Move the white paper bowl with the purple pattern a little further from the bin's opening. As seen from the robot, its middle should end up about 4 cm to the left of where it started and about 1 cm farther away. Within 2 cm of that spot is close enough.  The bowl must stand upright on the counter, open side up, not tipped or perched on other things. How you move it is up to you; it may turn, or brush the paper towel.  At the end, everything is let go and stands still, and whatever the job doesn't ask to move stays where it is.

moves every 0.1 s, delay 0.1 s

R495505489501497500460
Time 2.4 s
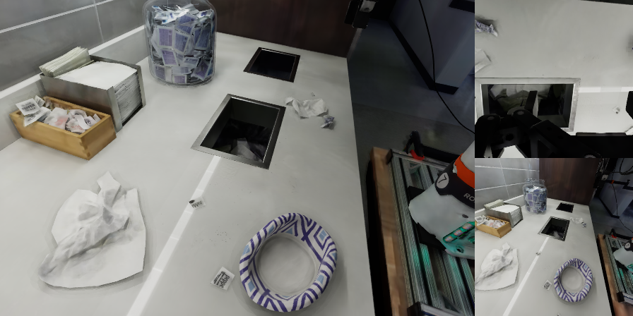C541 R555531374496598483479483404089e665458331

R489510478502493500460
R483515467503489501460
R479519461503488501470
R478520459503487502479
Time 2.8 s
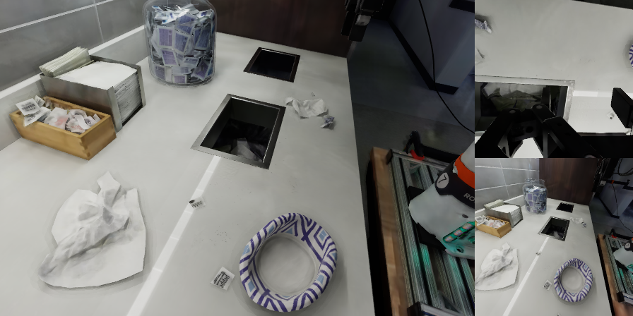C541 R553533369498599485486485402060e665458332

R477521460503487502490
R477521460502487502500
R477521461502488502500
R477522461502487502500
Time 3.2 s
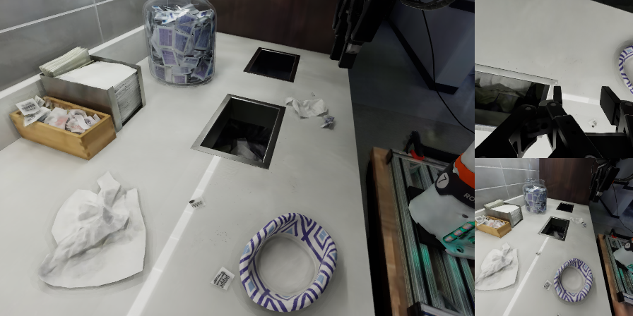C541 R547539356499599488499488401044e663457334

R477522461502487502500
R477522461502487502500
R477523461502486502500
R477524461502486502500
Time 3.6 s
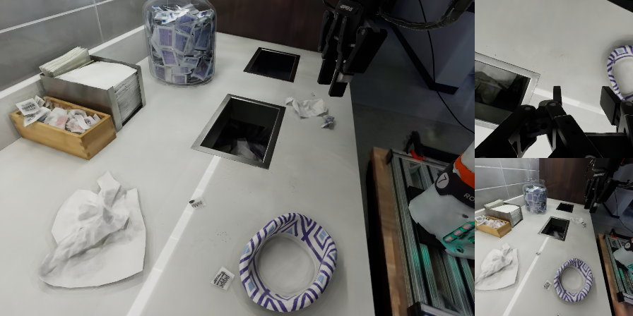C541 R542546345500600491511492401045e659455336

R477524461502486501500
R478525461502486501500
R477526462501486501500
R477526462501486501500
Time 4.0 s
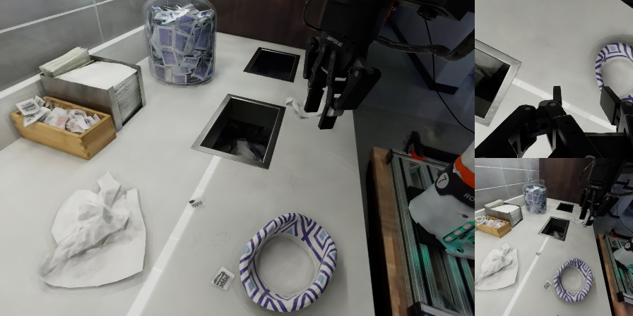C541 R536553333500600495525495403045e651453336

R476527463501486501500
R476528463501486501500
R475528464502486501500
R476530467502486501500
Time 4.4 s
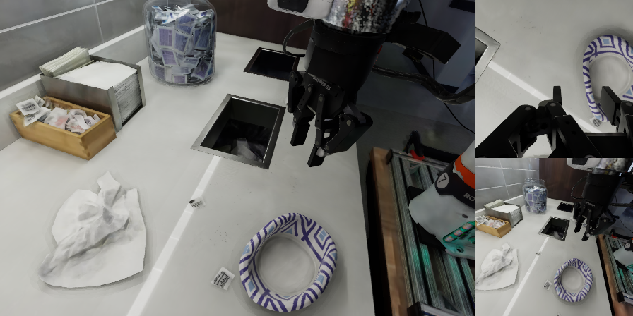C541 R532562322500600498537498407045e642451336

R477530471502486501500
R479528477502487501500
R481523482502489501500
R484516488502491501500
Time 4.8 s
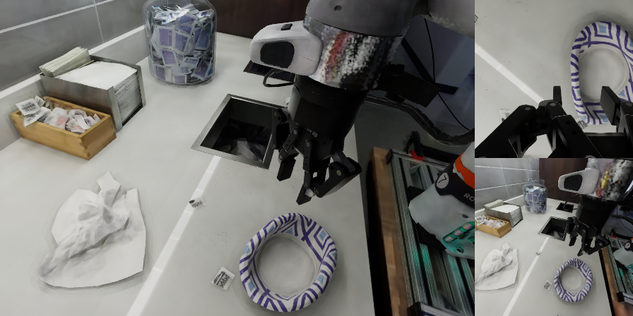C541 R528571313500600499548499412045e632450335

R486513492502493501500
R488511494502493501500
R489510495501494501500
R490509496501494501500
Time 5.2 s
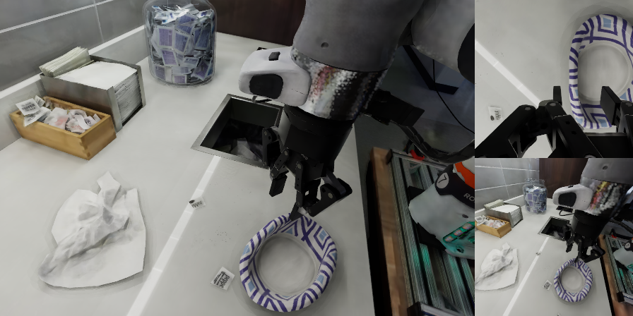C541 R527576311500600501552500415045e626450335

R490508496501495502500
R490508497501495502500
R491508496501495502500
R492506497501495501500
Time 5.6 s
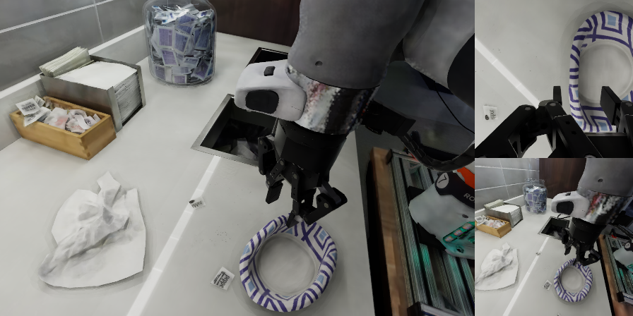C541 R526579310500600501555501416045e623451334

R492504498501496501500
R492501498501497501500
R492499499500497502500
R492498498500498502500
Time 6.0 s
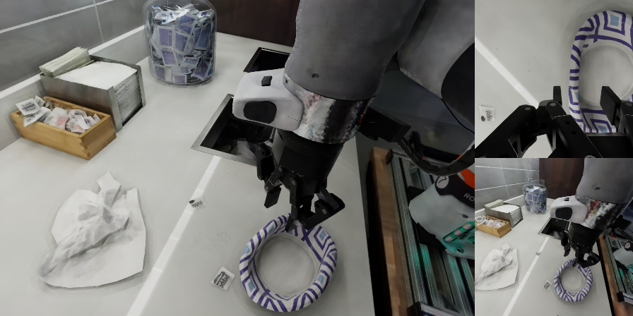C541 R526581310501600502556501417045e622451334

R493498499
R493498499
R493498499
R493498499
R493498499
R493498499
R494498499
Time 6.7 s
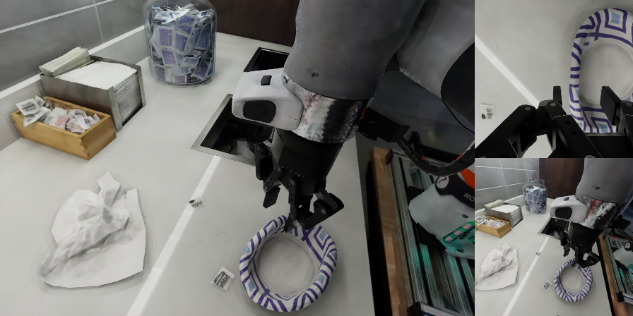C541 R525580310500600502557501418045e622451334

R496499499
R498500500
hold
hold
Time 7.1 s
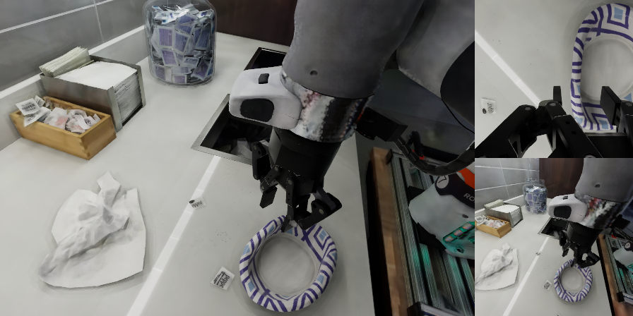C541 R524580309499600502558502418045e621451334

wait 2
R500510503
R500520504
R500528504
R502531504
R503528504
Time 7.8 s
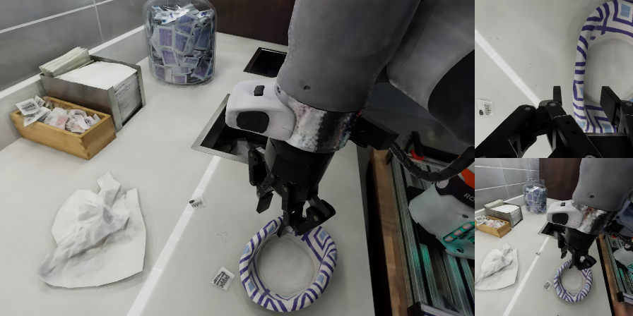C541 R523584309499600502559502419045e618451334

R503522504
R503516504
R504509504501502500460
R504505504501502500460
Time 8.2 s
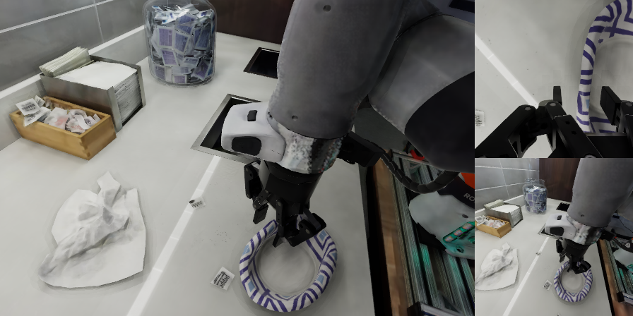C541 R523591309499600501560501420043e612452334

R504502504501502501460
R503501503501503501469
R504501503500503501479
R505501503500503500485
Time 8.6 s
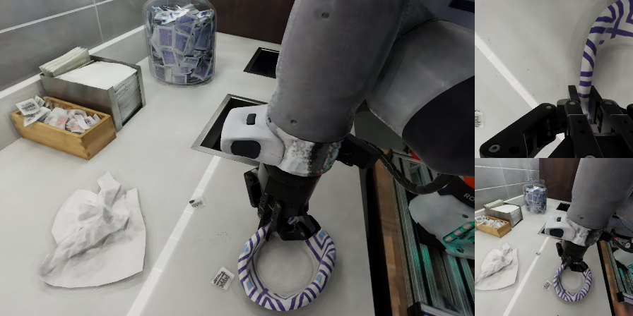C541 R523592309499600502560502420015e611453334

R505501503500503500486
R505501504500503500486
R505501504500503500490
R505501503500503500490
R505501503500503500490
R505501504500503500490
R505493503500503500490
R505484503500503500490
R505484503500503500490
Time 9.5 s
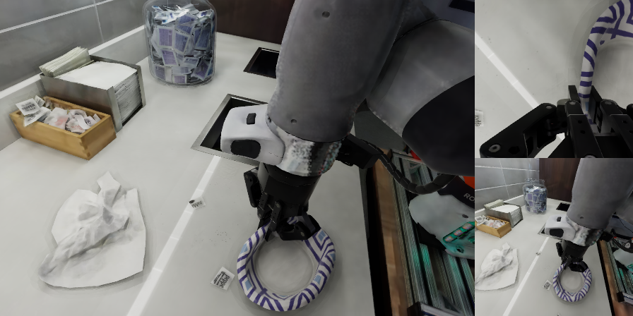C541 R522591309499600502560502420014e611453334

R506486503500503499490
R508490503500503499490
R508492503500503499490
R508494503500503498490
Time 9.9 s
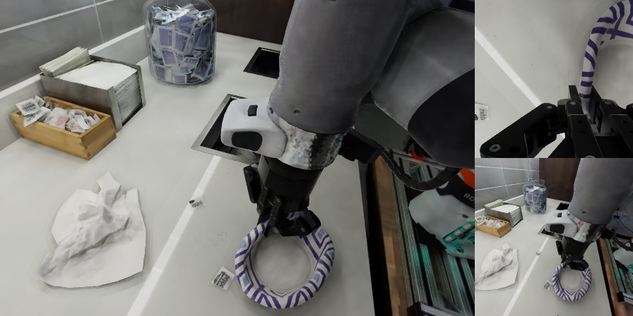C541 R522589309497600502560503420014e613452334

R508494503500503498490
R508494503500503498490
R508494503500503499490
R508494503500503499490
R507494502500503499490
R507495502500503499490
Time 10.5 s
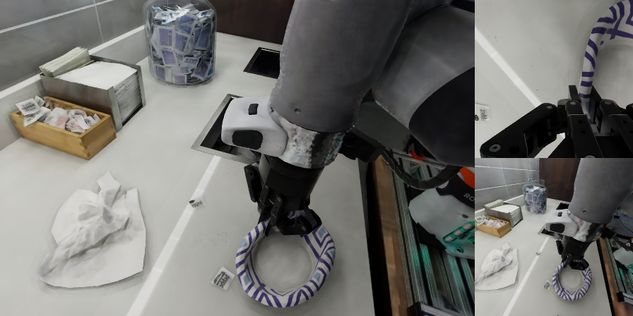C541 R522589310498600502560503420014e614452334

R507496502500503499490
R507497501500503499490
R507497501500503499490
R507497501500503499490
R507497501500503499490
R506497501500503499490
R506497501
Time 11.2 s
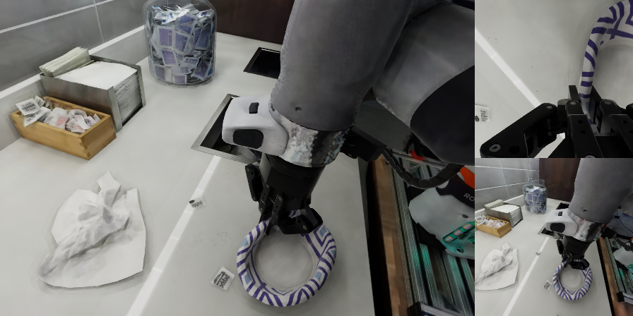C541 R523588310498600502560503420014e614452334

R505497501
R504498500
R504499500
R504500500
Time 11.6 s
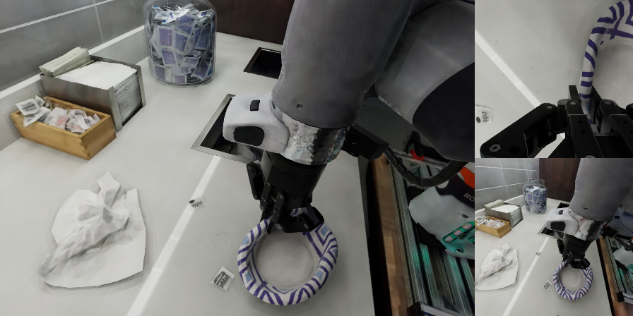C541 R523588310499600502559503419014e615452334

R504500500
R504500500
R504500500
R499500492499501499490
R494500485
R493499484
R489502482498500499490
R487505482
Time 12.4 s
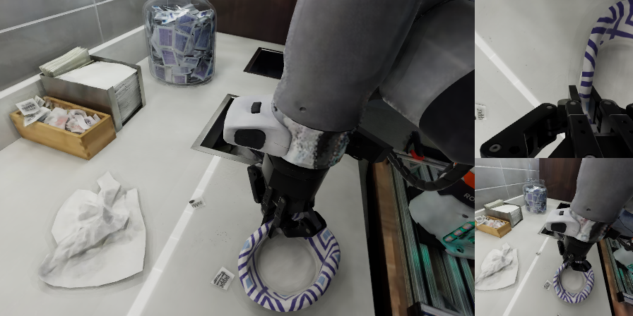C541 R523587308499600502559502419014e615452334

R486508482
R487509483
R488509484498500498490
R489510486
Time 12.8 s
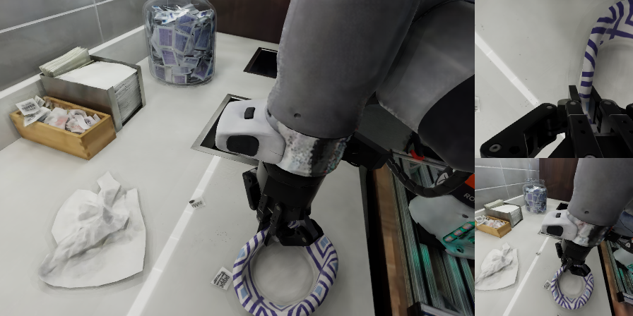C541 R521587304499600501559501419014e612452333

R490512488
R491513489
R491513489
R491510491
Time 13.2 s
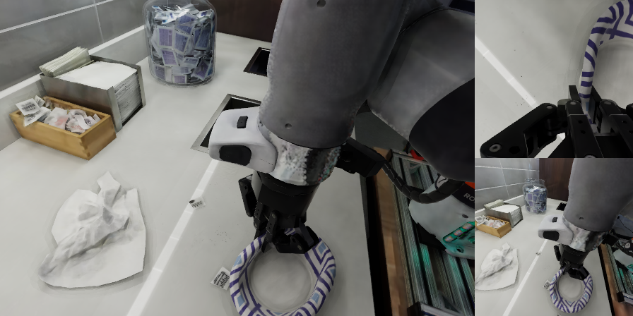C541 R520589303500600500559500419014e610453333

R491508492
R491506493
R491505493
R491505493
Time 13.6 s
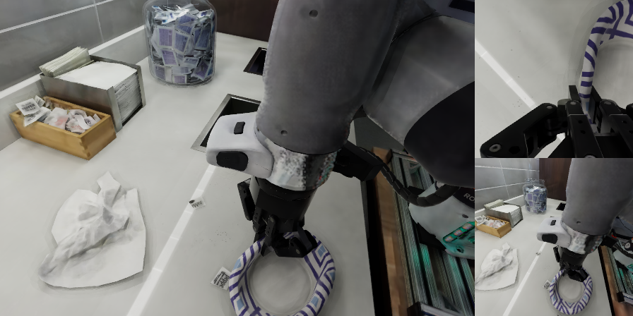C541 R520590302501600500559499419014e608453333

R491505493
R492506493
R492506493
R493505495
R493505496
R493504497
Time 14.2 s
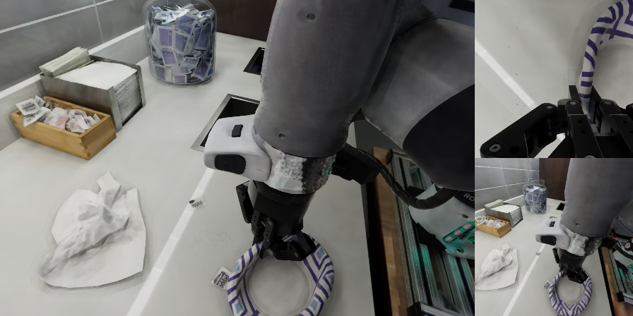C541 R520591301501600500559499419014e607454333

R493504497
R494503497
R494503497
R495503498
R495503499
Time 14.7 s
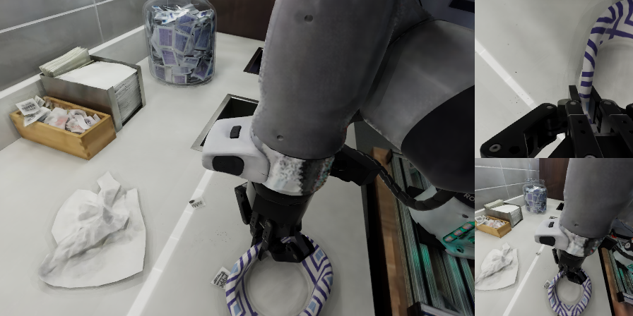C541 R519591301501600499559499419014e607454333

R496503499
R496502500
R497502500
R497502501
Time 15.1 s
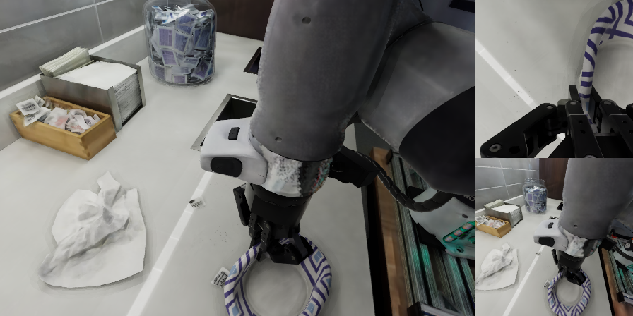C541 R519591300501600499559499419014e606454333

R498502501
R498502501
R498502501
R498502501
R498502501
R498502501500499500522
R498502501500499500522
R498502501500499500521
R498501501500499500512
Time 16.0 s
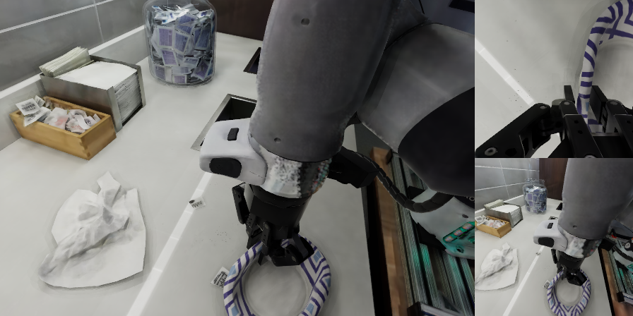C541 R519592300501600499559499419028e606454333

hold
hold
hold
hold
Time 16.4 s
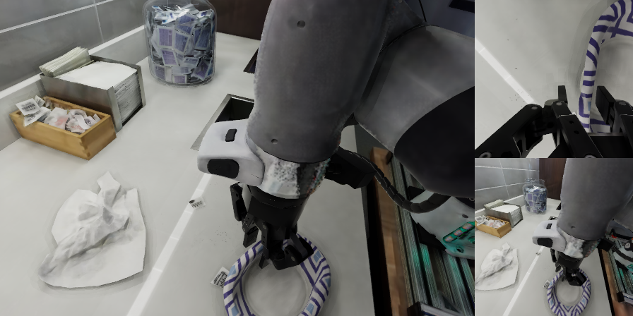C541 R518592300501600499559499419035e605454333

hold
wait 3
R502485501500500500540
R502471501500500500540
R505452503500500500540
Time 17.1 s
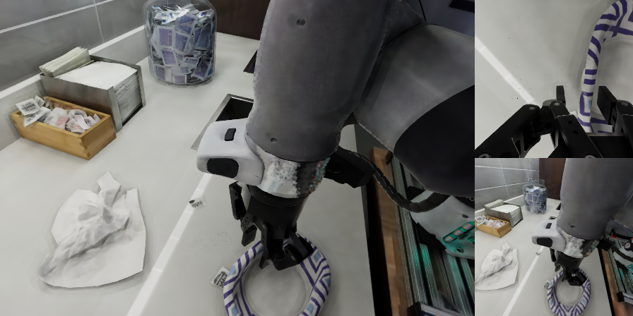C541 R517591300500600499559499419043e606454333

R510436505500500499540
R516431507499501499531
R521432509499501499521
R519453507499501500512
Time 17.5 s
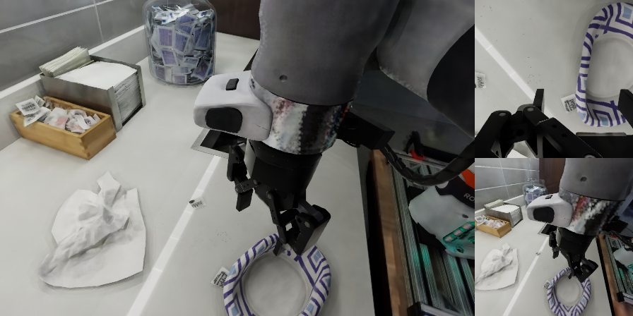C541 R517576302500600500560500420081e615452333

R517473503
R514490500
R513500499498501498500
R512502499498501497500
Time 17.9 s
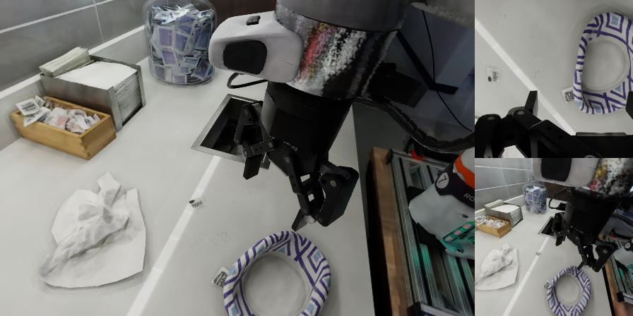C541 R519566303498600501560502420089e624450334

R511501499498501497500
R510500499498501498500
R510500498498501498500
R509500498498501498500
R510500498498501498500
R509500498498501498500
R509500498498501498500
R509500498498501498500
R509500498498501498500
R509500498498501498500
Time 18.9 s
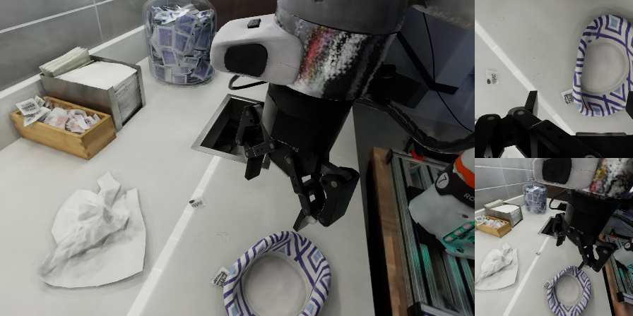C541 R519567304499600501559501420089e624450334

R508500499
R507499500
R505499501
R503498501
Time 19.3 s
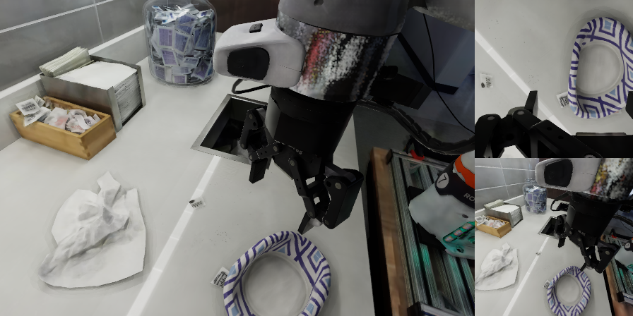C541 R521567303501600499559499419089e624450334

R502498501
R502498501
R501498501
R501499501
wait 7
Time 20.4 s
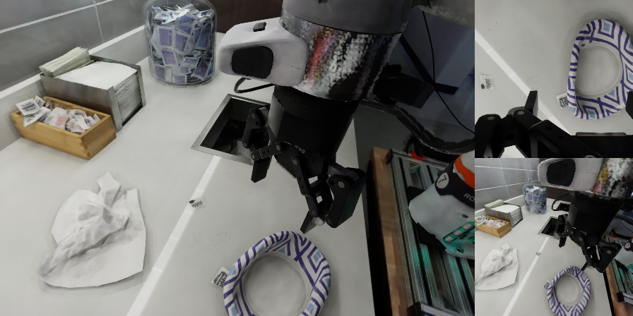C541 R522567303501600499559499419089e625450334

hold
hold
hold
hold
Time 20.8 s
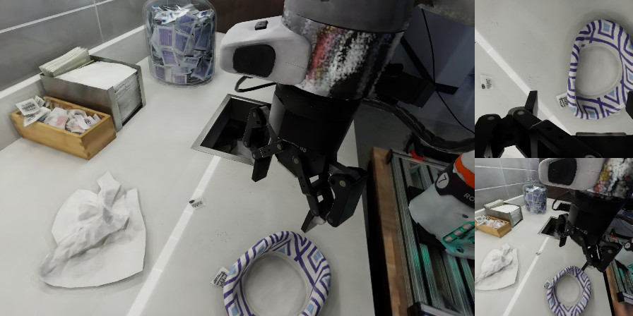C541 R522567303501600499559499419089e626450334

hold
hold
hold
hold
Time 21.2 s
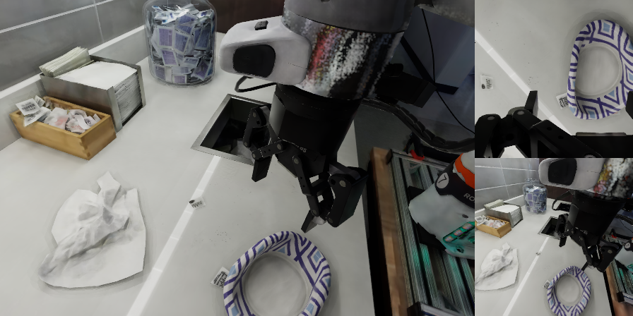C541 R522567303501600499559499419089e626450334

done
